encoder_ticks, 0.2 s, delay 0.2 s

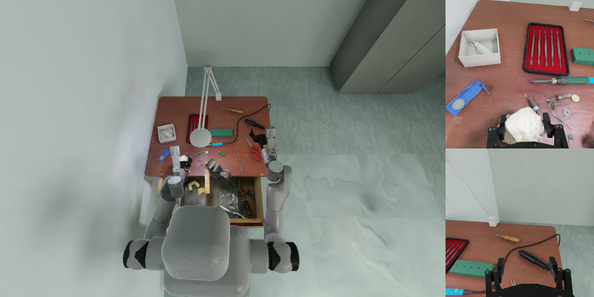R joints 11 8 2 -117 8 52 8, 563 -226 218, 96 15 -25, 16 -99 0, 70. L joints -1 13 18 -125 -57 57 62, 459 180 72, 78 6 -62, 12 -99 6, 58. Camera 25 -49 1140, 43 1 -90, 1 -100 -1
2173,2133,2069,722,2139,2637,2136,70,2035,2193,2247,631,1397,2691,2753,58

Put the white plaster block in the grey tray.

2173,2133,2069,722,2139,2637,2136,70,2046,2187,2250,613,1385,2705,2772,18
